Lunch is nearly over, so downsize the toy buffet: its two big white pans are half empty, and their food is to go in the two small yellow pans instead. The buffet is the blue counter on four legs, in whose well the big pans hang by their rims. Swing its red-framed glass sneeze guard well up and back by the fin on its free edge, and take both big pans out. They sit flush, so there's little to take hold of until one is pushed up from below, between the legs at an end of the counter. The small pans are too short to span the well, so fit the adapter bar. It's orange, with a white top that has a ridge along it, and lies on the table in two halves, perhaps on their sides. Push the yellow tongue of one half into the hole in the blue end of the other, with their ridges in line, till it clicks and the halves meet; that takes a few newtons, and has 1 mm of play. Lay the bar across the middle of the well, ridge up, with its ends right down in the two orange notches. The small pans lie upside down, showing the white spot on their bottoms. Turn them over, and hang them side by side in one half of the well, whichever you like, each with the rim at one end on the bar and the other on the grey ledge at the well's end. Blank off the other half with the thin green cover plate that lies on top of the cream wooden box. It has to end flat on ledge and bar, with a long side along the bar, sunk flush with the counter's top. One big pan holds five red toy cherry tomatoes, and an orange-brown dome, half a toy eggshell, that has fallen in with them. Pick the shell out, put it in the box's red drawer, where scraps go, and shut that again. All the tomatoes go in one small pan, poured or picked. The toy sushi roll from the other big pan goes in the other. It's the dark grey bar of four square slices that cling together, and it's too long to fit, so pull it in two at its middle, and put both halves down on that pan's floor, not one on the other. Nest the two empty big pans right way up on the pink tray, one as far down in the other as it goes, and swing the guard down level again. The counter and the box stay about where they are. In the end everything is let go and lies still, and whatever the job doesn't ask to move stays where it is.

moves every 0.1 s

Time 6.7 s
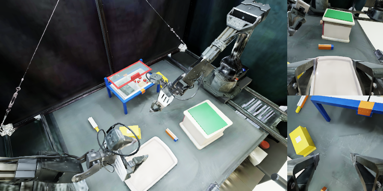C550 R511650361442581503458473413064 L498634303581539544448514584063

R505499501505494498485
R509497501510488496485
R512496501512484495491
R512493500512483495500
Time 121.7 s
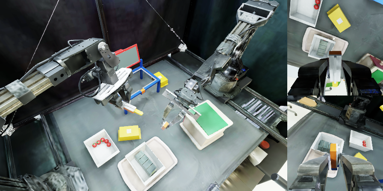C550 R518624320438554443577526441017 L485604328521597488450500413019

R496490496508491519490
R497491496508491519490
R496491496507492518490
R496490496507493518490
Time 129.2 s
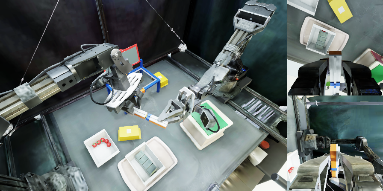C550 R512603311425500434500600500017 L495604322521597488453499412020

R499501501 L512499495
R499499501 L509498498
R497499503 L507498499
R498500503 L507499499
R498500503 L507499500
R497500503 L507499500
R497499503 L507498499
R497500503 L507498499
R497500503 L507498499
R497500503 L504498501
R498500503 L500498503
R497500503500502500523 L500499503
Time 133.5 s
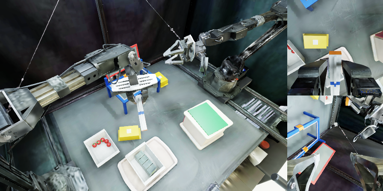C550 R522598387409534478523588542063 L497614339513599501402513488019

R500506542507510491500 L499502514506514501490
R500506540508509491500 L499503513505513501490
R500511540508509488500 L499503514505515502490
R500516539508508485500 L499503515506517502490
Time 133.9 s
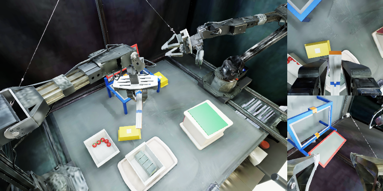C550 R523599402411545492537580547063 L497615343511599504401511508019

R500516529506506487500 L499501513505512501490
R499522522504504486500 L499501513505511501490
R499524517504502485500 L499502513505512502490
R499525516503502485500 L499501512505512502490
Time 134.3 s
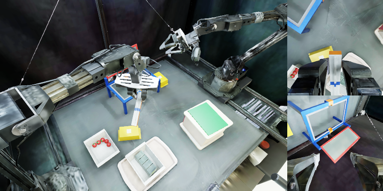C550 R523604411419558500551571549063 L497617346509599507403508524019

R499519511502502489500 L498500509503508501490
R499518506502500491500 L499500508503507500490
R499518504501500491500 L499499508503506500490
R499517504501500491500 L499499508503506500490
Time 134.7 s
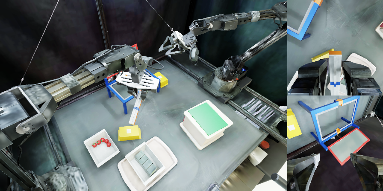C550 R523608413424565503558565550063 L497618348509599508406506533019

R499516504501500492500 L498499508503505501490
R499514503501500493500 L498498508503504500490
R499514503501499493500 L499499507502504500490
R499515503500499493500 L499498507502504500490
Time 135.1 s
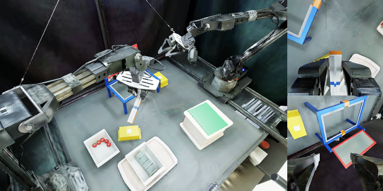C550 R523612415429570503561560551063 L497619349508599509408504539019

R499514503500500493500 L499498507502504500490
R499510502500500495500 L498497505502502500490
R499507500500500497500 L498497504
R499506500 L498496504
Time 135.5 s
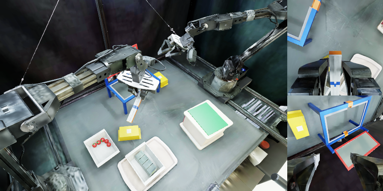C550 R523613415431572504563558551063 L497619350508599509409504542019

R499506500 L499496504
R499506499 L499496504
R499506499 L498497503
R499506499 L498497503
R499506499 L498497503
R499506499 L498497503
R499506499 L498497503
R499506499 L498497503
R499506499 L498497503
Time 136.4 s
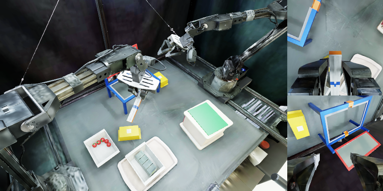C550 R523614415431573504564558551063 L497619350508599509409503542019

R499504499 L498497503
R500503499 L498497503
L499497501
L500497501
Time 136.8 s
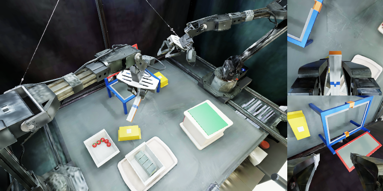C550 R523614415432573504564557551063 L497619351508599510409503541020

L500497500
L500497500
L500497500
L500498500
L500498500
L500498500
L500498500
L500498500
hold
R500513504501499492500 L500500505502508501490
R501526508502499484500 L500503510504516503490
R501534510501498480500 L501506514505520504490
R501533513501499479500 L502509515504520505490
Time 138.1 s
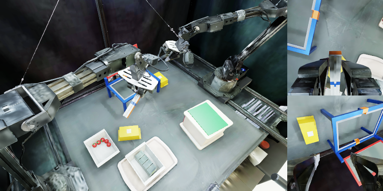C550 R523624417447585503573544553063 L496618354508599514419498558019

R502533514501499479500 L502513515503520506490
R502532514501498479500 L502513515503520506490
R502532514500497479500 L501513515504520506490
R501531514499498479500 L501512515504520506490
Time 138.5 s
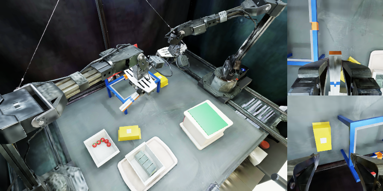C550 R524638421471596502580523555063 L496621359505598518437489577019

R502531515499498479500 L502512515503520506490
R502531514499497479500 L502512515503520506490
R502533512499497483500 L501512515502519506490
R502535510499498487500 L501512514502518506490
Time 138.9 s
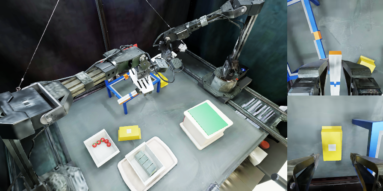C550 R525651424495600500582504557063 L497623364503598521460482590020

R501526508499499492500 L501511510502513505490
R500511506500499497500 L502511510502514505490
R499500504 L502511513502517506490
R499496503 L502512514502519507490
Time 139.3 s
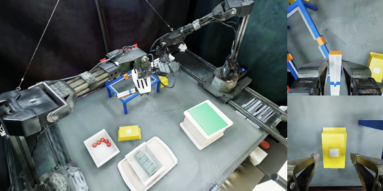C550 R525657425501600500582500558063 L497625368501597524481477595020

R499495503 L502512515502520507490
R499495503 L501513514502520508490
R499495503 L501513514502519508490
R499495503 L501512515502519508490
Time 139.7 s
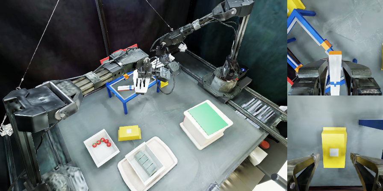C550 R525657425500600500582500558063 L497627373499596527508473596020

R499495503 L502512515502520508490
R499495503 L501512515502519508490
R500496502 L501512514502519508490
R500496502 L501512514501519508490
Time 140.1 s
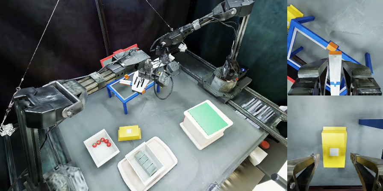C550 R525657425500600500581500558063 L497630378497595531535472589020

R500496502 L501512514501519509490
R500496501 L501512514501519509490
R500496502 L501512514501519509490
R500496501 L501512514501519509490
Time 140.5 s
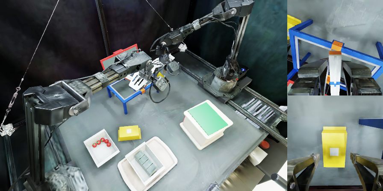C550 R525657426500600500581500558063 L497632383495594534560476577020

R500496501 L500512514501519509490
R500496502 L497513514501513506490
R500496501 L495514512500507504490
R500496501 L494513510500503502490
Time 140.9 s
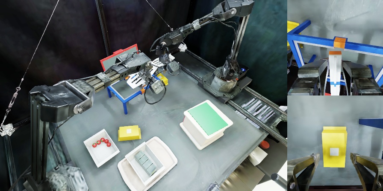C550 R525657426500600500581500558063 L496635387494593537572479566020

R500496501 L495512508
R500496502 L496511506499502501490
R500496501 L496512505
R500497502 L496511505499501501490
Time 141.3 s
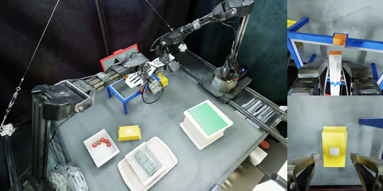C550 R525656426500600500581500558063 L495637390494593537574480564020

R500497501 L496511505499501501490
R500497501 L498510503
R500497501 L499508501
R500497501 L500506500
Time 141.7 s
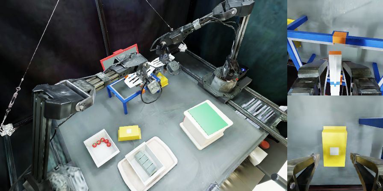C550 R525656426500600500581500558063 L494638391494593537575480563020

R500498501 L501506500
L501505500
L500505499
L500506499
L500506499
L500506499
L500506499
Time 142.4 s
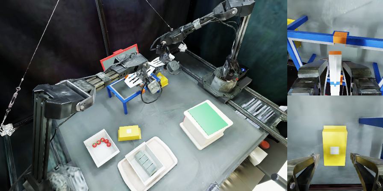C550 R525656426500600500581500558063 L494638391494593537575480563020

L500506499
L500504499
L500502499
hold
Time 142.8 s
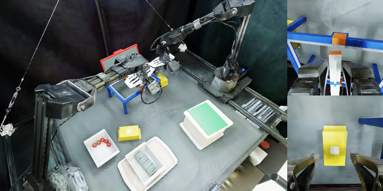C550 R525656426500600500581500558063 L494639391493593537575481563020

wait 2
R500509499 L499504501
R500517500 L499507502
R501525499 L498510502
R504527499 L498511500
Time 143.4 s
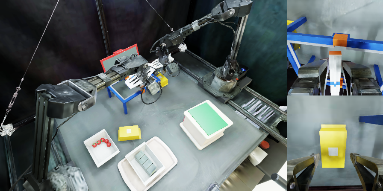C550 R524660426498600501581501558063 L494640392494593537575480563020

R504522499 L498510499
R505514498 L498510497
R505509498 L500509495
R505507498 L501509495497500499490
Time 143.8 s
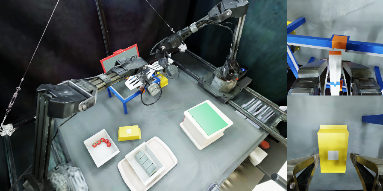C550 R524663426498600501582501558063 L494642392494593537575480563020

R505507498 L501508495495500497490
R505506498 L499507495494500497490
R505506498 L496504497495499497490
R505506498 L497502498495500500490
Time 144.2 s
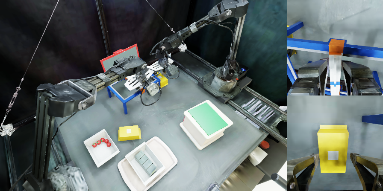C550 R524663426498600501582501558063 L494644390497595531574481564020

R505506498 L497502499494500503490
R505506498 L499503499493500507490
R504505498 L500503499492500509490
R502503499 L501503499491500510490
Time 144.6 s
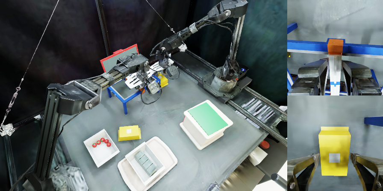C550 R525664426499600500582500558063 L493645391490597523575492566020

R501501499 L501504499492500510490
L501506500495500506490
L501507500498500503490
L501506500
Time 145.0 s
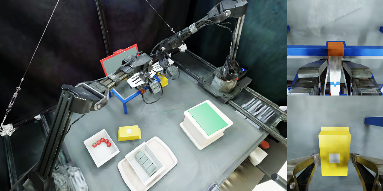C550 R525664426499600500582500558063 L493647391483597517575501566020

L501503499
hold
L501502500
L501502500
L501502500
L501502500
L501502500
L501502500
R500501499500500500460 L501502499500501500515
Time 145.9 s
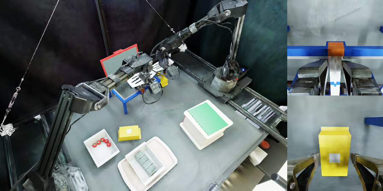C550 R525664426499600500582500558059 L493647391483597517575502566020

R500501499500500500460 L501502499500501500515
R501501500500500500460 L500502500500500500513
R501501500500500499460 L499500498
R501491500500500499460 L502487495
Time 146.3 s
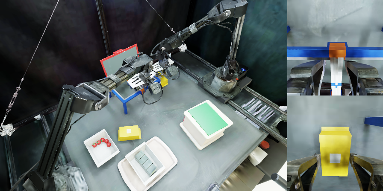C550 R525664426500600500582500558054 L494648391483597518575501566033

R500481500 L504474493
R499471500 L505465493
R495466501 L508459492
R497465499502505509490 L511464485505498493493
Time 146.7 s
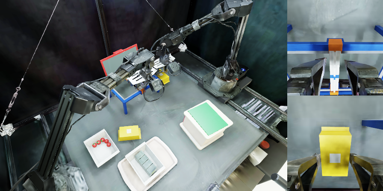C550 R526657426501600500582499557054 L494641389482597516574503567032

R501466497503510516490 L511471479508494486493
R505468494503513519490 L511479476510491482495
R506470493502512520490 L509485475509490481500
R506471492501512520490 L508487476509490481500
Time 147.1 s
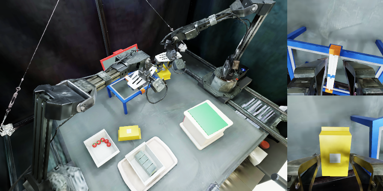C550 R528646424480598504588516544054 L498636383498597526565481574027

R506472492501512520490 L508488476508490481500
R506473491499511520490 L508488477507489481500
R506474491499511521490 L507489477506489480500
R506474492497511521490 L507491476506490480500
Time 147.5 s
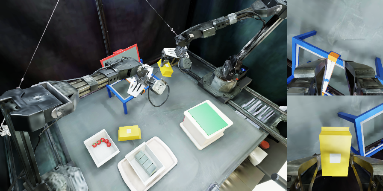C550 R531636422458590508587538531054 L500634376516592535548461579027

R505474492497510521490 L507491477506490480500
R505475493496509521490 L507491478505489480500
R505476492495508521490 L507493478504489480500
R506476492494508521490 L507493478503490480500
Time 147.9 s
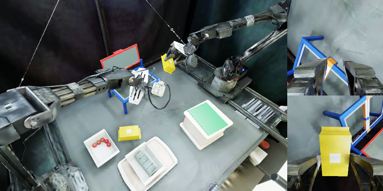C550 R534627420437577509577561518054 L502632370531584544526447581027

R505476492493508521490 L506494478503491480500
R502485494495505513490 L504495484502494487500
R501487494495503512490 L503496486501494488500
R501488493494503512490 L504496486500494487500
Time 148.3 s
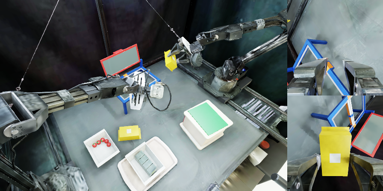C550 R536621418425565509566575509054 L504631365541576550510442581027

R501486493493504513490 L504497485500494487500
R499491494495502508490 L502498489500496491500
R499493494496501507490 L502499490500497493500
R499493494495501507490 L501499490500497493500
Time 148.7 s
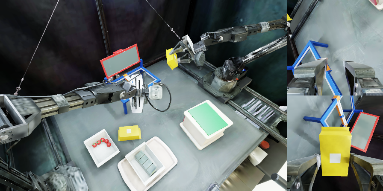C550 R537618416418557508557582503054 L505630363547571553499441580027

R499493493495501507490 L502498489500497492500
R499493493495501507490 L502498489499497492500
R499493493495501507490 L502499490499497492500
R499493494495501506490 L502500491499497493500
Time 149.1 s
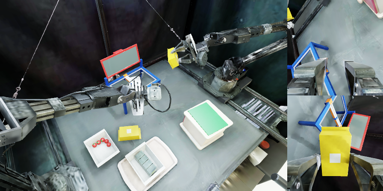C550 R538615415414550506550586498054 L505629361551566555491441580027

R498497496497500504490 L500501493500498496500
R497499497 L500500494
R497499498 L500501495
R497499499 L500501495
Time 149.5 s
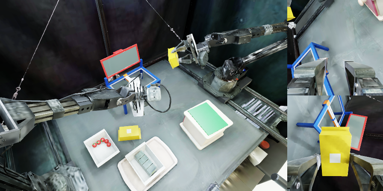C550 R538614414413548506548588497054 L506629360552565556489440580027

R497499499 L500502496
R497499499 L500501496
R497500499 L500500496
R497499499 L500501496
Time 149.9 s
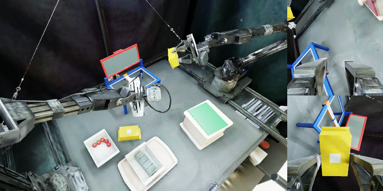C550 R538614414413548505548588497054 L506629360552565556489440579027

R498500499 L500501496
R498500499 L500501496
R498500499 L500501496
R498500499 L500501497
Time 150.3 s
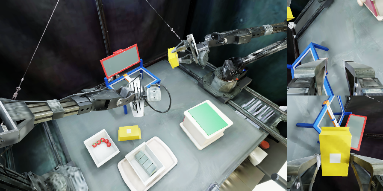C550 R538614414412548505548588497054 L506629359552565556489441580027

R498500499 L499501497
R498500499
R498500499
R498500499
R498500499
R498500499
R498500499
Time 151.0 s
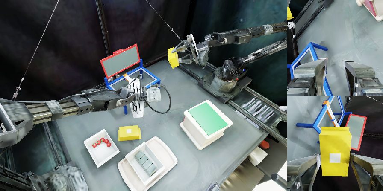C550 R538614414413548505548588497054 L505629359552565555488441580027

R498501499
R498499500
hold
hold
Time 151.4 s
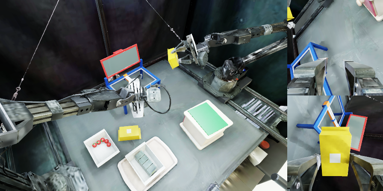C550 R537615414413548505548587496054 L505629359552565555488441580027

R499498501
R499498501
R500493493495500506490 L502498495500497493500
R502487486489501512490 L504497488499494485500
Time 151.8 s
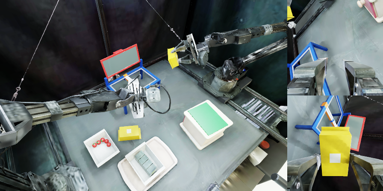C550 R537613412411545504545589493054 L506629358554562556484442580027

R503486478485499515490 L506495483499493480500
R503488473483497515490 L506496481499493479500
R503493469482495512490 L506496481499494479500
R502495467480493510490 L506496481499495480500
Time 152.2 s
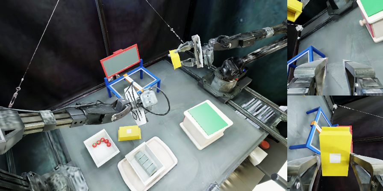C550 R538609403405530492531592475054 L508627351563548561462450578027

R501498464479492508490 L505495481499495479500
R500500463479490506490 L505496481498495479500
R500502463480490503490 L505496481498495479500
R499503463481489501490 L505497481497496479500
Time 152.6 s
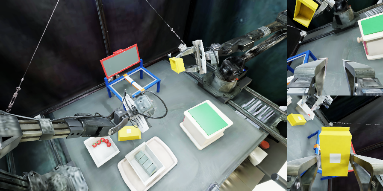C550 R538608389405519475528584453054 L510625345570531564446465576027

R499503462482489500490 L505498480497497479500
R500503462482489499490 L505501480497498480500
R499504461481489497490 L505501479497499480500
R497506462480490496490 L504502479496499480500
